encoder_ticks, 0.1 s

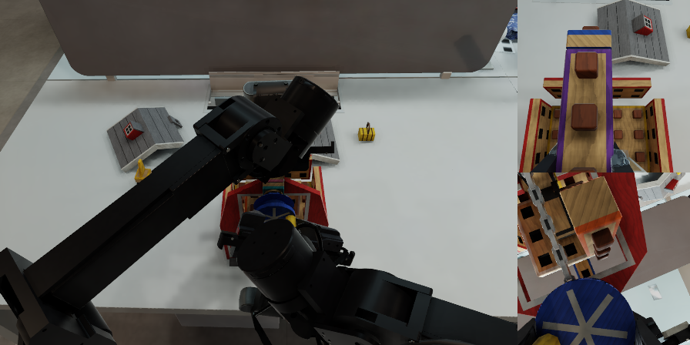R joints 62 84 70 -24 41 -128, 294 -3 247, 86 21 -47, -2 93 38, 59. L joints -46 121 129 -64 -30 -36, 421 1 251, 69 0 -72, 1 -100 0, 31. Camera -1 -1 701, 64 4 -77, 2 -100 -3
2750,3005,2844,1780,2520,592,59,1530,3420,3510,1323,1703,1634,31

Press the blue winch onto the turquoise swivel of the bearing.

2741,3006,2843,1807,2550,591,18,1523,3419,3508,1275,1732,1633,0
